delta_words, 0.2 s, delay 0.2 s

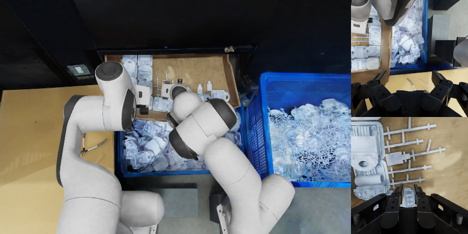R 9 1232 615, -1 87 49, 14 -48 86, 20. L -168 867 324, 1 100 -1, 1 -1 -100, 85. Camera 1622, -1 94 35, 100 1 0

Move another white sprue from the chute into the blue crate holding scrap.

R left 14 down 19 away 10 tipaway 0 close 1
